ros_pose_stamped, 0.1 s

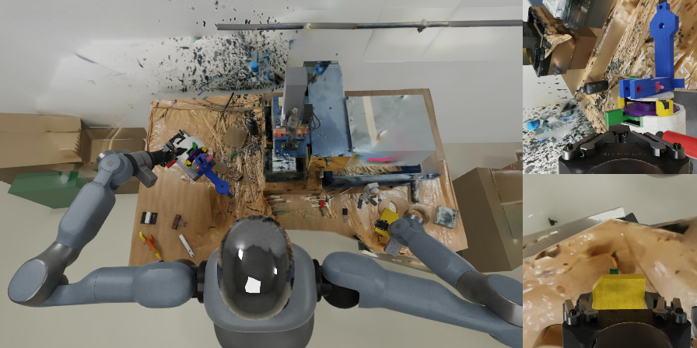R 208 -524 27, 22 -14 -97, 52 85 -1, 70. L 485 286 255, 54 -51 -67, -42 52 -74, 0. Camera -16 -15 1283, 36 1 -93, -1 -100 -1
right_pose: {position: {x: 0.2083, y: -0.5240, z: 0.0273}, orientation: {x: 0.269, y: 0.954, z: -0.039, w: 0.126}}
right_gripper: {position: 0.0697}
left_pose: {position: {x: 0.4854, y: 0.2857, z: 0.2545}, orientation: {x: -0.322, y: 0.854, z: -0.366, w: 0.181}}
left_gripper: {position: 0.0000}

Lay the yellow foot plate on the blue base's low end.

right_pose: {position: {x: 0.2080, y: -0.5238, z: 0.0323}, orientation: {x: 0.274, y: 0.953, z: -0.036, w: 0.124}}
right_gripper: {position: 0.0536}
left_pose: {position: {x: 0.4831, y: 0.2835, z: 0.2542}, orientation: {x: -0.313, y: 0.857, z: -0.366, w: 0.182}}
left_gripper: {position: 0.0250}
